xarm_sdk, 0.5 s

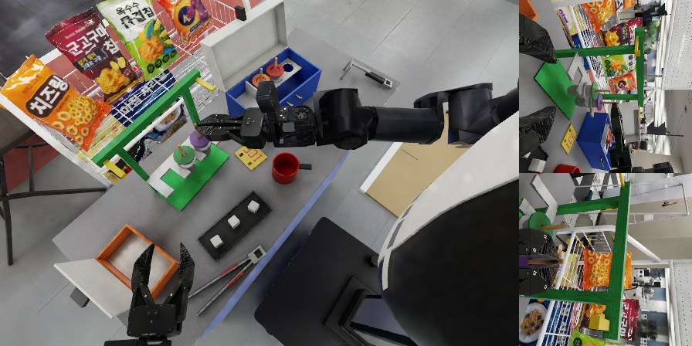R 543 2 164, 86 46 -21, 48 -88 0, 6. L 408 252 135, 65 -74 -17, -75 -66 0, 61. Camera 197 207 704, 26 -33 -91, -79 -62 0
right.set_servo_cartesian([543.1, 2.3, 163.5, 179.9, -77.6, 28.5])
right.set_gripper_position(52)
left.set_servo_cartesian([408.4, 252.4, 134.6, -179.8, -80.0, -48.6])
left.set_gripper_position(555)

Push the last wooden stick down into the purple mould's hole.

right.set_servo_cartesian([543.4, 3.3, 148.3, 180.3, -77.6, 28.1])
right.set_gripper_position(0)
left.set_gripper_position(543)
